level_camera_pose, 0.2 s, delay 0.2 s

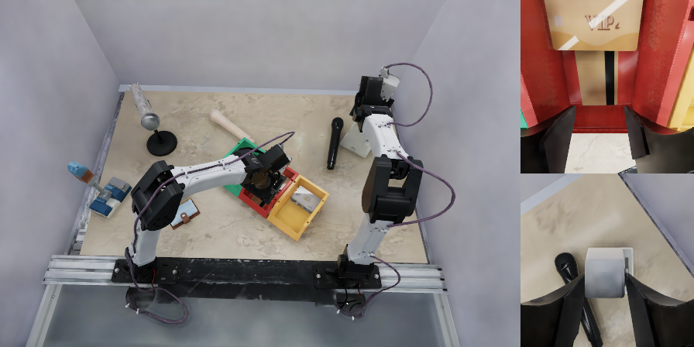R 373 782 657, 47 59 66, 82 -1 -57, 49. L 8 899 414, 20 94 27, 79 1 -61, 59. Camera 950, 1 88 48, 100 -1 0
R593696414547559566582499443049 L502725353520594527579501439059

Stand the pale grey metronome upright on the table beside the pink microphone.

R593695414547559566582499443021 L501714353521593529580501440063
